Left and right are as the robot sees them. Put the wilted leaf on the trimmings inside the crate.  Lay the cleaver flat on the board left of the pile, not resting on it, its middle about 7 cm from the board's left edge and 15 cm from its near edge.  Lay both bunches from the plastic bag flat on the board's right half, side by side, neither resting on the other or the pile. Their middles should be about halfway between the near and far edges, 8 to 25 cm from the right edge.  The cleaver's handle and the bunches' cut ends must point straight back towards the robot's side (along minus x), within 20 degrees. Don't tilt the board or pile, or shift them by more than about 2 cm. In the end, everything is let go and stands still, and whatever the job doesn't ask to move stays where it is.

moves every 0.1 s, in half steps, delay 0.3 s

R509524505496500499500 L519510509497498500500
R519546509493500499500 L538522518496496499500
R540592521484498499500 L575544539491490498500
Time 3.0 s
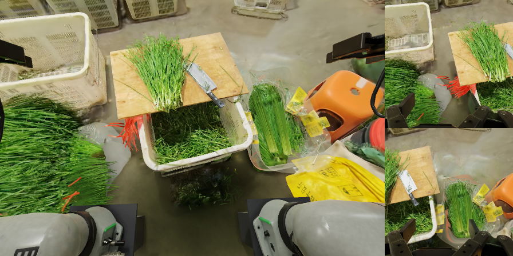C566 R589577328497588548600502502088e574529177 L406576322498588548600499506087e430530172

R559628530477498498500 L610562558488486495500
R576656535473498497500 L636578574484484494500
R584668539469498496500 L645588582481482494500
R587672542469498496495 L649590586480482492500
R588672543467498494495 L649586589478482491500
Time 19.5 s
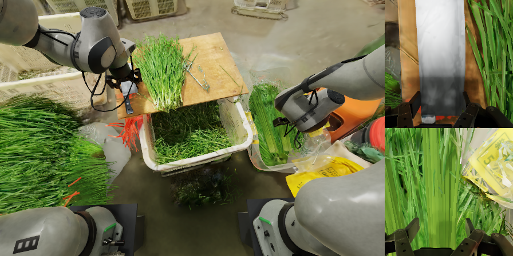C566 R623715350499599514600500508078e613550305 L433673375500600501596500529068e416525292

L501500490
L500500492
L500500494
hold
hold
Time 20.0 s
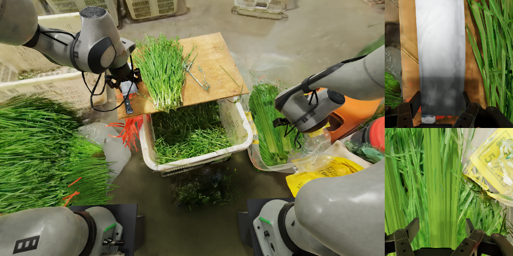C566 R623715349499599514600500508078e613550304 L433673374500600500596500529068e416525292

hold
hold
R500500500500500500460 L500500500500498500516
R500500500500500500460 L500500500500498500516
R500500500500500500460 L500500500500498500516
R500500500500500500460 L500500500500500500513
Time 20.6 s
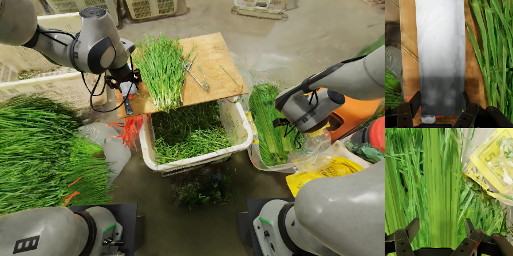C566 R623715349498599514600501508078e613549304 L433673374499600500596500529068e416525292

R497502500499500501460
R497502500500500500460 L501508496
R497502500500500500460 L501508496
R497502500500500500460 L503508497
L503506500
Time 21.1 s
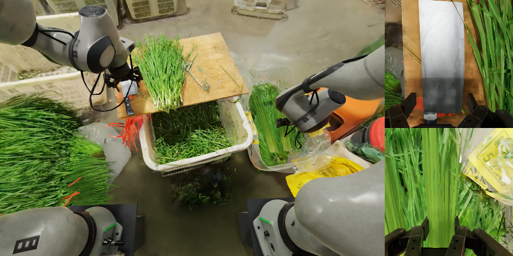C566 R623715349498599514600501507042e613549304 L433672374499600501596500529084e416524291

L501504501
L502504504
L502504504
R499476501 L502478504
R499450501 L502450504
R499398501 L501400496
R501350501 L499354486
R504312501 L496324458
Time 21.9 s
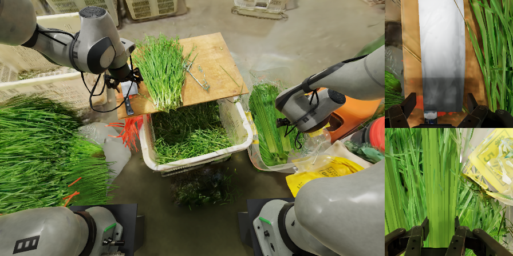C566 R623715349498599513600501507042e612547304 L433672374499600500596501529084e416523290

R506290497 L491316427
R500284494 L488336399
R495286493 L485358383
R469304507 L486394394
R446320521501500499490 L490422414
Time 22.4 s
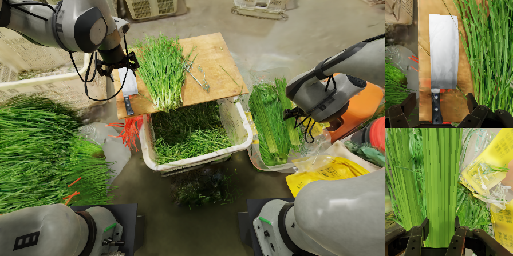C566 R623692351497599513600502508042e603530295 L434648371500600500595500530084e419513276

R406366546500498497490 L492456447
R377408566499498499490 L496478469
R359450582499498499490 L499492486
R355478592497496497490 L500498494500502494500
R361490603 L501496499500502494500
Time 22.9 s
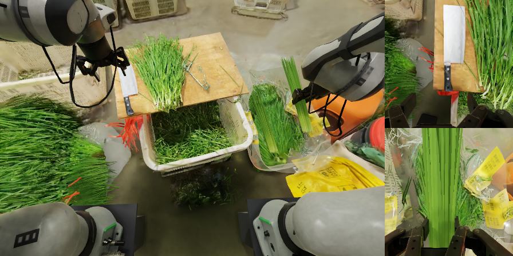C566 R614660353498599511600501507042e587510275 L432631356498600501595502530084e426503254

R363494613499496499490 L501496501500502494500
R362498620499498499490 L500494500
R362502623496498499490 L501494501
R359502626 L501494501
R356504626497496500490 L501494501
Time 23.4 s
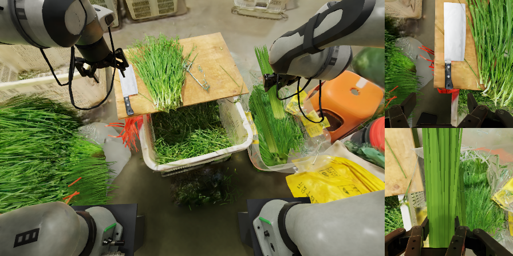C566 R584655365498600507600501509042e577510276 L432631355499600500595501530084e427503253

R354504626499496499490 L501494501
R351504626497496500490 L500496500
R349504628497496500490
R347504628497496500490
R347506628497496500490
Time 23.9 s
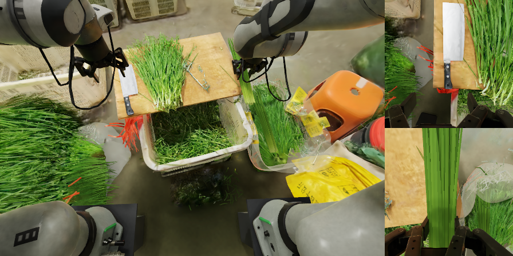C566 R556655381499600504599501510042e569516286 L433630355500600500596500529084e427503252

R344510628497496500490
R362542617
R380572607500498500490
R421590582
R454592564
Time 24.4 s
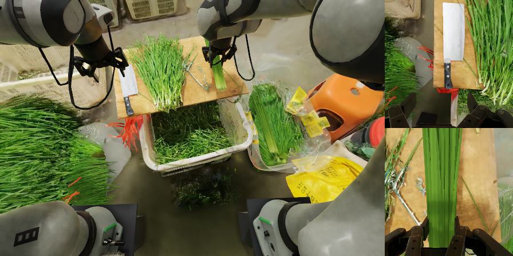C566 R525655398500600499599500512042e558530298 L432630355500600500596500530084e427503252

R478570548
R489544541
R490524537
R492516536504498504490
R491512533504498504490
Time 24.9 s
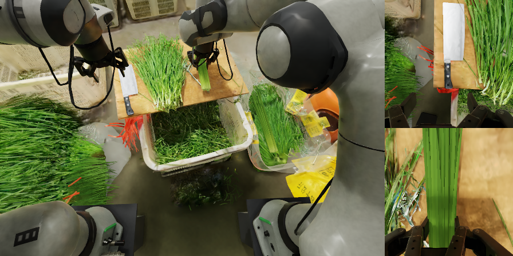C566 R516671404501600497599499512042e552544307 L432630355500600500596500530084e427503252

R493510531504498504490
R491510530504498504490
R493508529504498504490
R493508529504498504490
R493506529504498504490
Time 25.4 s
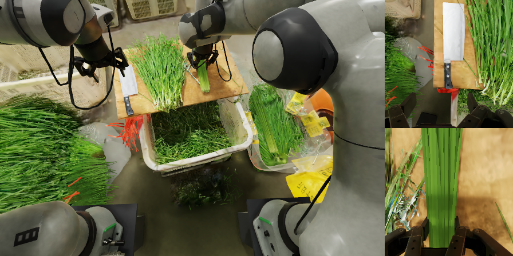C566 R516672405501600497599499512042e551547308 L432630355500600500596500530084e427503252

R493506526
R492504520
R493502510
R495502506
hold
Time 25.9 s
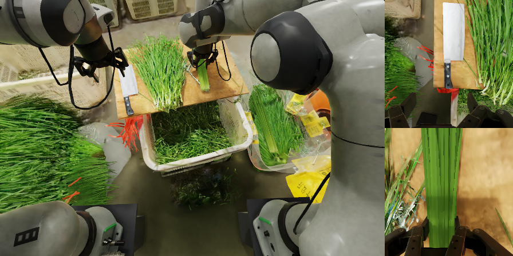C566 R516673408500600499599500511042e551548309 L432630355500600500596500530084e427503252

hold
hold
hold
hold
R498500496
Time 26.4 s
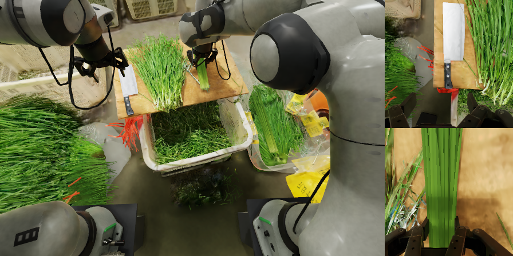C566 R515673409500600499599501512042e552550309 L432630355500600500596500530084e427503252

R498500496
R498500496
R498500496
R498500496
R498500496
R498500496500500500521
R498500496500500500521
R498500496500500500521
R501500496500502500514
R506500497
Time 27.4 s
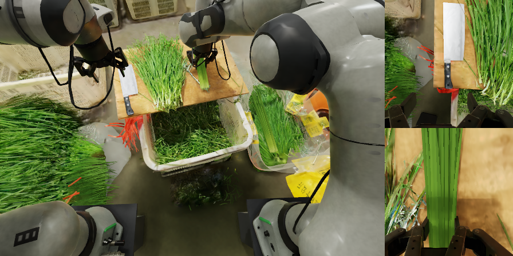C566 R515673409499600500599501513045e552550309 L432630355500600500596500530084e427503252

R508500497
R507500498
R507498498
R506496500
R504496498
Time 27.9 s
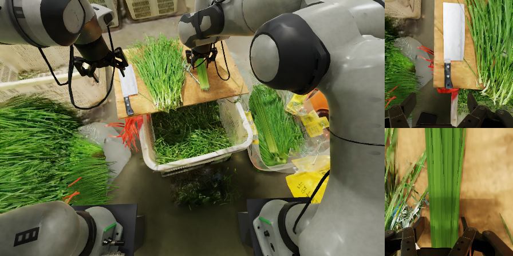C566 R514673409499600499599501513063e552550309 L432630355500600500596500530084e427503252

R501496499
R500468497
R500440497
R528412488499492499494
R557394474499482499494
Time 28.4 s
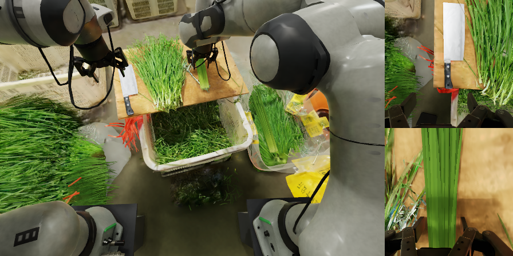C566 R515673409499600500599501513063e552549309 L432630355500600500596500530084e427503252

R606422453496462499484
R645456438496446499489
R660490430496442499482
R653510432499442499491
R615514443499450499488
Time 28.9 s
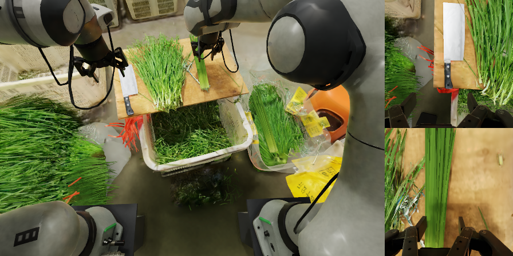C566 R523660408499600501597501523051e556540305 L432630355500600500596500530084e427503252

R580508454500460497500
R536500473501472499500
R508494486501482499500
R494492495501486499500
R493492499501490499500
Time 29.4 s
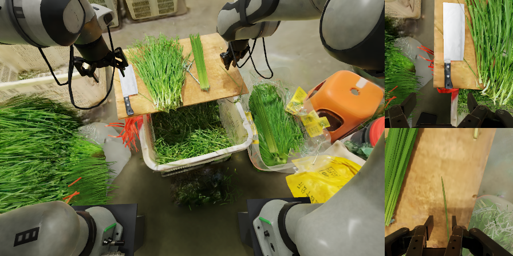C566 R549661399499600499588502548034e567530301 L432630355500600500596500530084e427503252

R497494500501490499500
R501494501501492499500
R501494501501494499500
R501496501
hold
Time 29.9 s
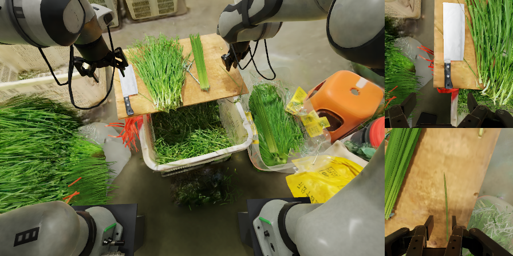C566 R549661397499600499585501552034e568529300 L432630355500600500596500530084e427503252

hold
hold
hold
R499522501
R499542504
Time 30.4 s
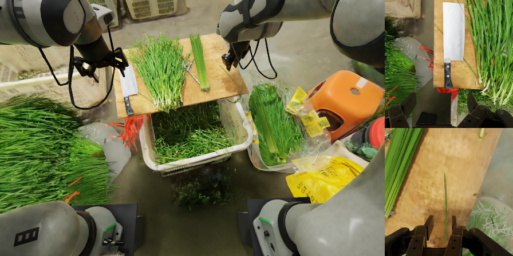C566 R549660398499600500584501554034e569529300 L432630355500600500596500530084e427503252

R498560509
R496574513
R498568514
R496556516
R496538519
R498528520
R498524520
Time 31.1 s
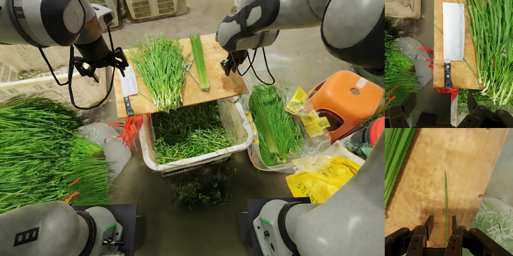C566 R549669396499600499584501555034e568532302 L432630355500600500596500530084e427503252

R498524520
R498528520
R498530520
R498526520
R498522520
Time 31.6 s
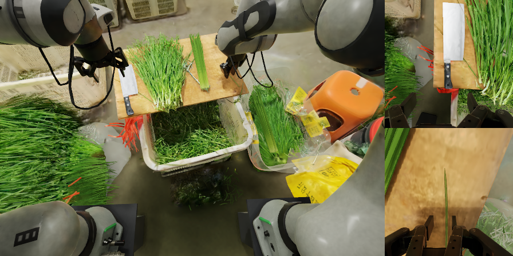C566 R549672396499600499584501555034e568534304 L432630355500600500596500530084e427503252

R499518518
R499514518
R499514516
R499510510
R500510506
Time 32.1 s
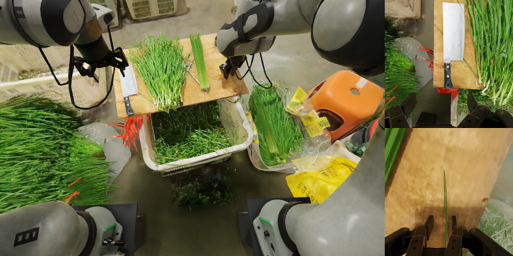C566 R549674397499600500584501555034e568535305 L432630355500600500596500530084e427503252

R500510506
R500510506
R500510506
R499510504
R499510504
R500510503
R500510503
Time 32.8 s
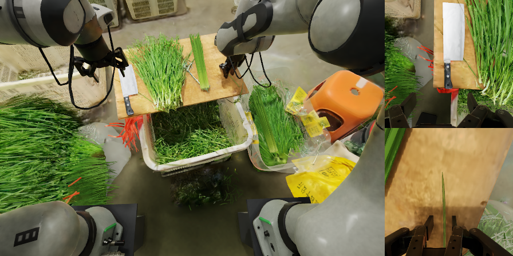C566 R549674398499600499584501555034e568536306 L432630355500600500596500530084e427503252

R499510504
R499510504
R500504500
R500498497
R500498497500500500466
R500498497500500500466
R500498497501500499467
R504494493500502497484
R504494493500502497495
R504494493500502497495
